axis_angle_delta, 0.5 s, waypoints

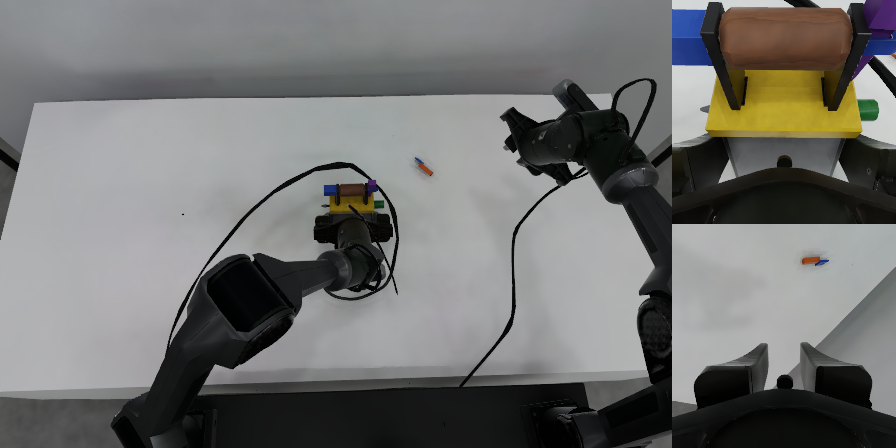R 439 -258 243, 43 6 -90, 66 66 35, 26. L 389 21 75, 68 2 -73, 2 -100 0, 86. Camera 20 38 954, 38 2 -93, -1 -100 -2

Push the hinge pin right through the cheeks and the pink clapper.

right position: 0.0 0.0 0.0; rotation: 0.68 0.39 -0.62 0.1; gripper: 2.6
left position: 0.9 -0.4 1.0; rotation: -0.04 -0.97 -0.26 2.1; gripper: 4.6
